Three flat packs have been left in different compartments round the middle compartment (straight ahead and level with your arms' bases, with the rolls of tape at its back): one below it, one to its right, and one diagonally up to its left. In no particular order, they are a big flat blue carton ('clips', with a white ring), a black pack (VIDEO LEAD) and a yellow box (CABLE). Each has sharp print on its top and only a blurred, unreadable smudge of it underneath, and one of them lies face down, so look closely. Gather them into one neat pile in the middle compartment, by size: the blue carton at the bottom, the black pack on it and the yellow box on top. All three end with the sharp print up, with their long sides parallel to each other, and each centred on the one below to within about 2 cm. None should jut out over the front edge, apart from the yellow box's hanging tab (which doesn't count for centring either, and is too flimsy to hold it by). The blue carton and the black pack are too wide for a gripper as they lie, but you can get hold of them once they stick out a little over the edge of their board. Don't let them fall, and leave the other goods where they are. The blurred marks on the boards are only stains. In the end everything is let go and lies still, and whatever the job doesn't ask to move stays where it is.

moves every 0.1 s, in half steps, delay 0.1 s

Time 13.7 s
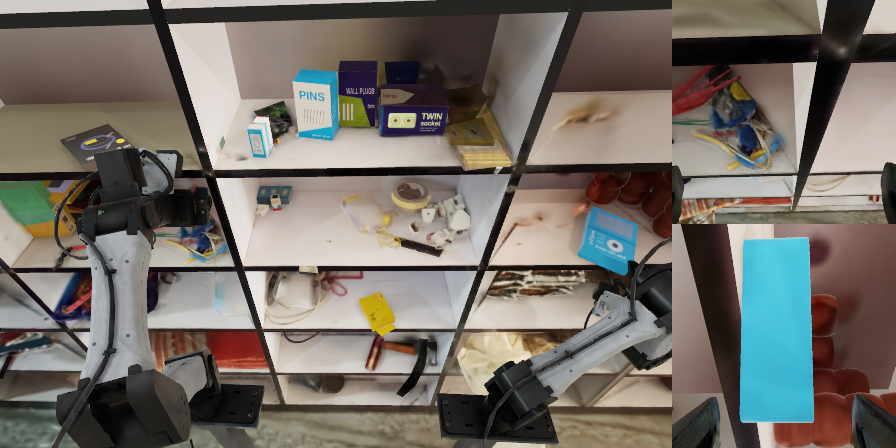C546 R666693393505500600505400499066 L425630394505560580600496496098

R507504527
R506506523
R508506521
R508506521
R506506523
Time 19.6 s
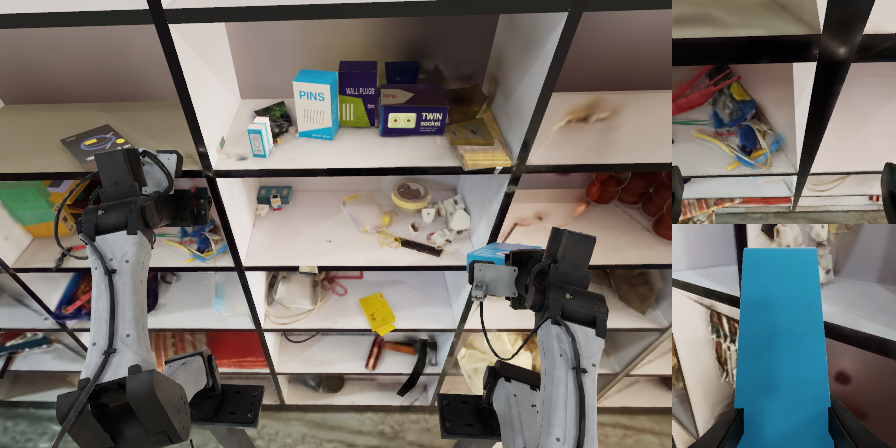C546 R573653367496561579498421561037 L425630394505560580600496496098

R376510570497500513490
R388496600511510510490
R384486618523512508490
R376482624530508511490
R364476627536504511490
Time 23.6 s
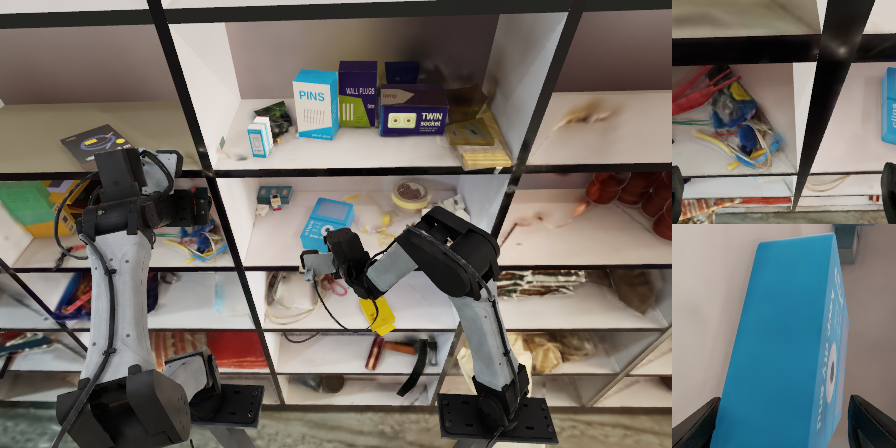C546 R491691415467539586490408538062 L425630394505560580600496496098

R521488424
R531474423495504505500
R542462425493510512500
R567444441485524531500 L460466506500486500500
R586436457479538547500 L421430513498474501500
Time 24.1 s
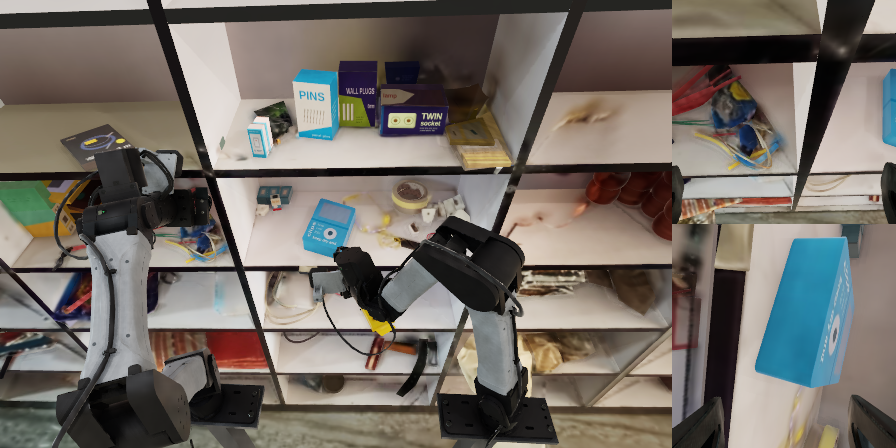C546 R497689401467540586493408540062 L425630394505560580600496496098

R602438465472546559506 L385392520501462502500
R614448463466552565506 L376382523500460500500
R622460461462554566506 L376398525496458499500
R619468458460552567500 L376404525495456497500
R617476457458550567505 L379410528497456497500
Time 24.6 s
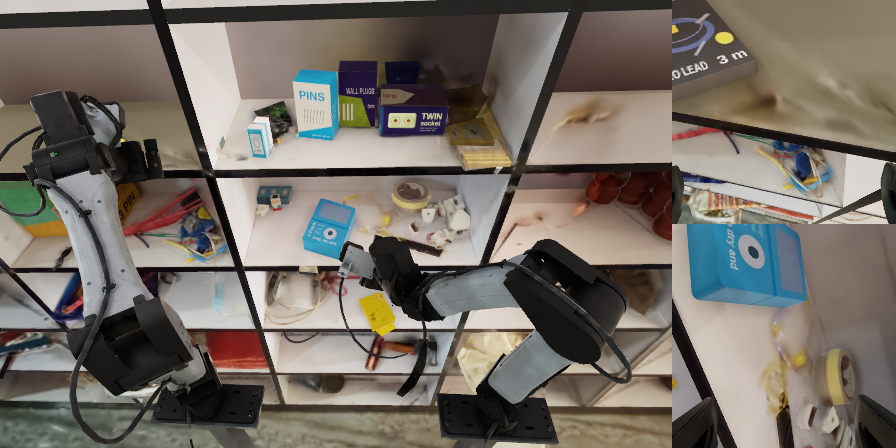C546 R517670396477537590541420543069 L400608401484558580598498521098

R614484455456548568500 L380418530499456496500
R612486454454548568506 L421458513497468495500
R607490451452546569500 L460492498494480493500
R603486450454546570505 L492516484492488492500
R595472452457546573500 L498508484495492495500
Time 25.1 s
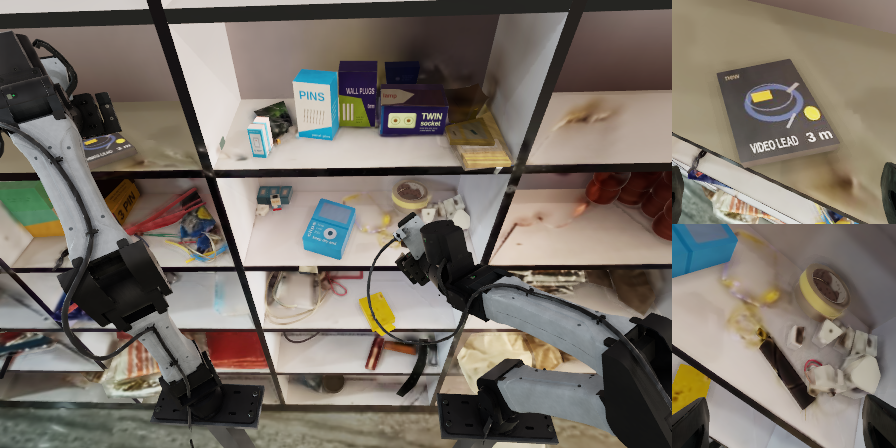C546 R543660392491545589584455531077 L383594408469557576592498539098

R580468452461542570500 L497500488497494497500
R570472452464536566500 L496498493
R534490458471520547500 L497496497
R505506464477504531500 L494502500
R484510471484494517500 L494506502
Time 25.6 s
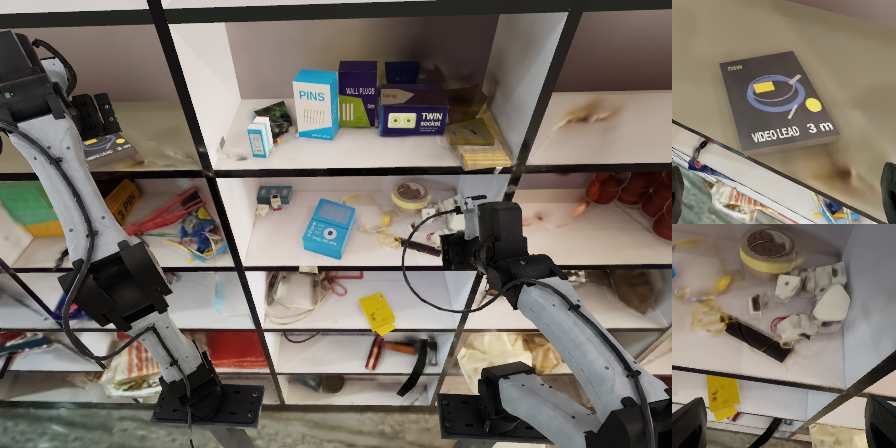C546 R563653389499556583600493506079 L383594406468559575591497541098

R484504479490494511500 L496504501
R488496487496494507500
R491492488497496505500
R494490491
R497490495
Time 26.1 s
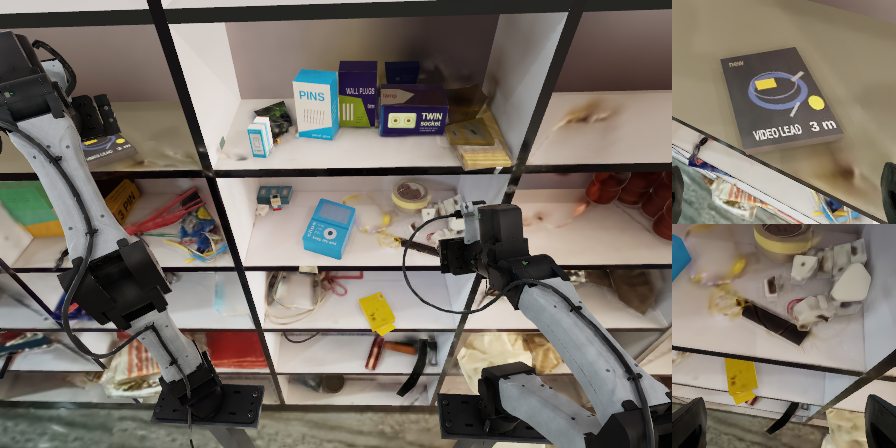C546 R561655386494560580600499509079 L383595407468560574591496542098

R499494498
hold
hold
hold
hold
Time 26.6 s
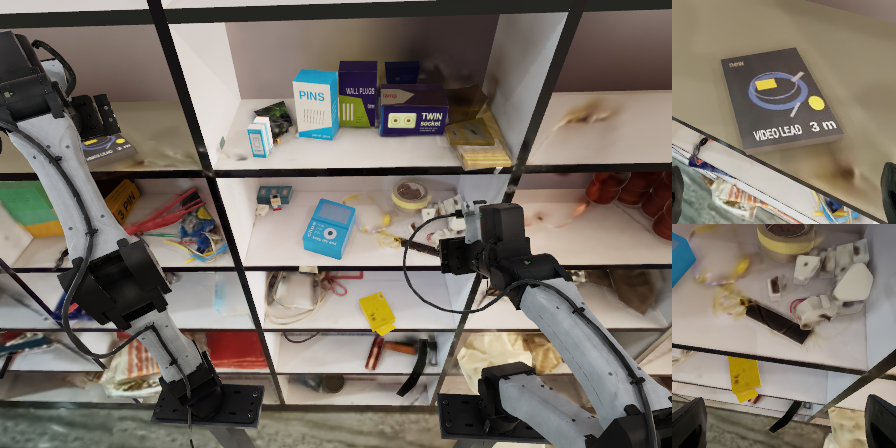C546 R561654386493560580600500509079 L383595406468559574591496542098

L488510526498496507500
L477518554495492514500
L468526575494488518500
L462534589493486520500
L455532587494482522500
L454528583496480524500
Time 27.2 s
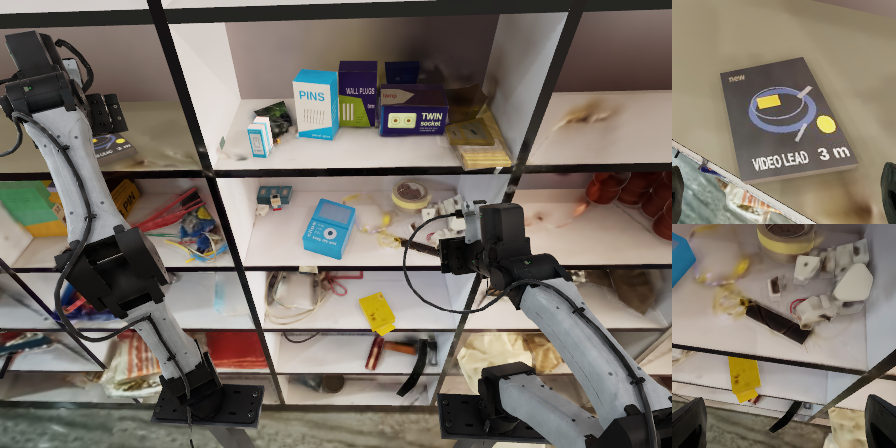C546 R561654386493560580600500509079 L379600416461560570589505546098

L456524582496480524500
L458514577498480525500
L464506567500482523500
L469500556501486520500
L480492534504490515500
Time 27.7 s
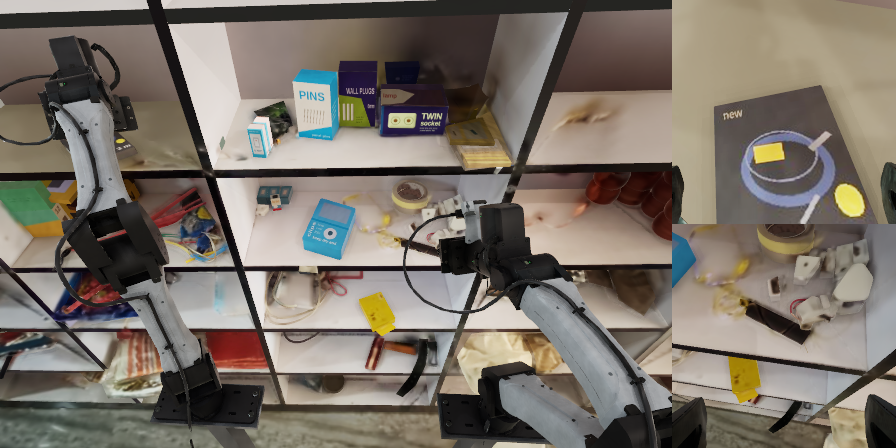C546 R561654386493560580600500509079 L371608431448559561583518553098

L485494529503492512500
L490498525503496510500
L492504531502498508500
L494512531
L496512530
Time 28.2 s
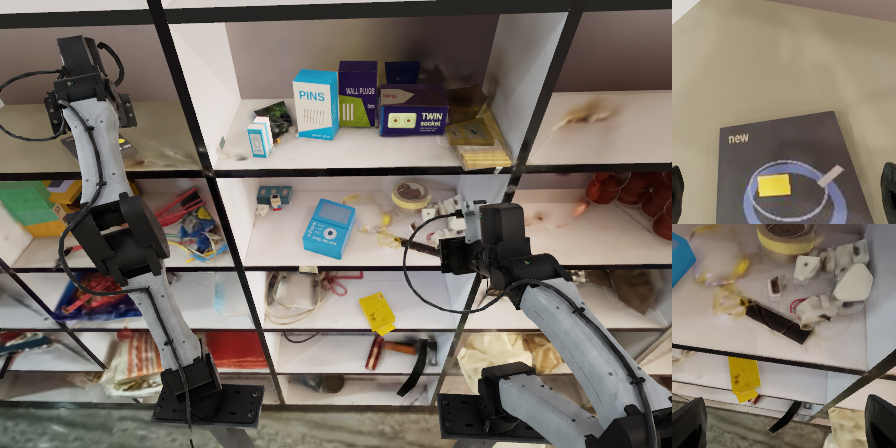C546 R561654386493560580600500509079 L368608435442556559579522557098

L498508530
L497504528
L497502528502500506500
L500502523
L503500520
